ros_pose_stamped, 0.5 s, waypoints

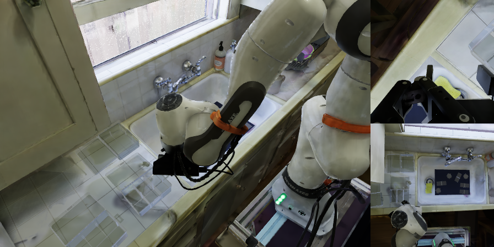R 300 273 127, -5 -6 -100, 74 67 -7, 61. Camera -49 565 868, 51 -46 -73, -67 -74 0
pose: {position: {x: 0.3003, y: 0.2731, z: 0.1273}, orientation: {x: -0.405, y: -0.914, z: 0.036, w: 0.009}}
gripper: {position: 0.0613}

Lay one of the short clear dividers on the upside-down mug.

pose: {position: {x: 0.3497, y: 0.1597, z: 0.0520}, orientation: {x: -0.691, y: -0.723, z: 0.008, w: 0.009}}
gripper: {position: 0.0615}
